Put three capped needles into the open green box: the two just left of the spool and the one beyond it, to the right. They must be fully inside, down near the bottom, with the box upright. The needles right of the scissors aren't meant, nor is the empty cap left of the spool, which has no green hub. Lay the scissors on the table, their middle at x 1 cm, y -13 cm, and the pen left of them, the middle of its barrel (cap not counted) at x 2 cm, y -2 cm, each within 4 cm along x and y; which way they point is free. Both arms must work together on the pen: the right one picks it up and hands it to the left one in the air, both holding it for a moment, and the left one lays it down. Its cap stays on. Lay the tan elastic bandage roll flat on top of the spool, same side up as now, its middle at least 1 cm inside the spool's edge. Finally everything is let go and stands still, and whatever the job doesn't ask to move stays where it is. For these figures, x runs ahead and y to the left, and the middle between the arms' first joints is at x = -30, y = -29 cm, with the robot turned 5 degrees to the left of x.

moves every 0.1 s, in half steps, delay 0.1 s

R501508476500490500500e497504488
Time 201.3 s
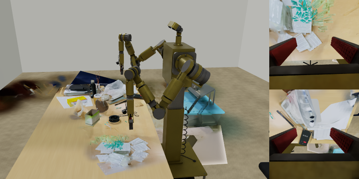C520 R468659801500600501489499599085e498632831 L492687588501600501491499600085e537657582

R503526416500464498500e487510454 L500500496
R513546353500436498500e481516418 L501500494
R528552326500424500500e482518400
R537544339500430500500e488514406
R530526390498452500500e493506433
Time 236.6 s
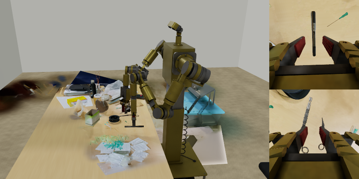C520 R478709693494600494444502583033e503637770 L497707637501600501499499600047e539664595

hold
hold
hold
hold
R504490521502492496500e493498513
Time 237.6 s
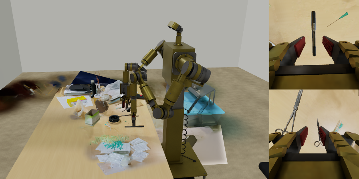C520 R479705704497600498432499573033e499636777 L497707637501600501499499600047e539664595

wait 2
R506512521502492498500e498508516
R516530562505478492500e493520548
R517534572507476491500e494520554
R506518539504490496500e497510526
R501504508
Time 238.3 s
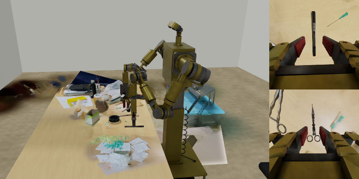C520 R481709714501600501423500564033e498638784 L497707637501600501499499600047e539664595

hold
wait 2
R500502500500500500492
R500504500500498500492
R500504500500498500493e521528488
R500506500e526536485
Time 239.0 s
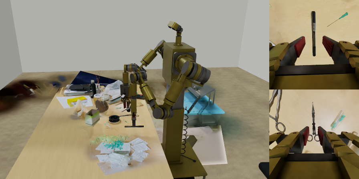C520 R481710714501600501422500563025e499639784 L497707637501600501499499600047e539664595

R502506496
R502504500
R500504500
R500506500e517520490
R500506500e519522490
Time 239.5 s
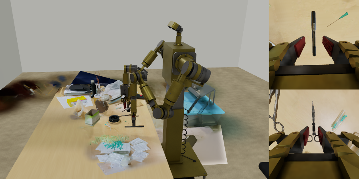C520 R481711714501600501422500563024e502644782 L497707637501600501499499600047e539664595

R504506498
R502504500500498500500
R500504500
hold
hold
